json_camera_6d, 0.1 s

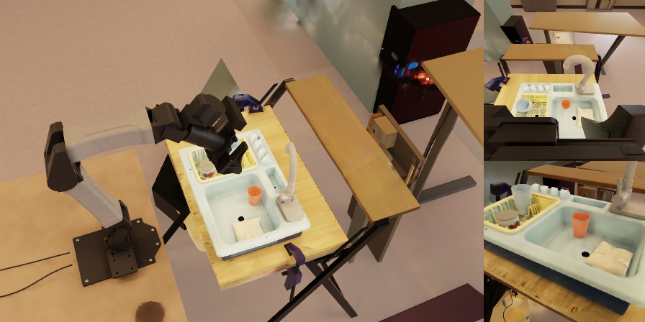R -25 -1 1262, 70 23 68, 35 71 -60, 74. Camera 1192, 0 -65 -76
{"arm": {"position": [-0.025, -0.001, 1.262], "rotation": [0.623, -0.661, -0.419, 0.352, 0.714, -0.605], "gripper": 0.074}}

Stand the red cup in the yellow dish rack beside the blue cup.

{"arm": {"position": [-0.019, 0.006, 1.271], "rotation": [0.629, -0.662, -0.407, 0.360, 0.713, -0.602], "gripper": 0.074}}
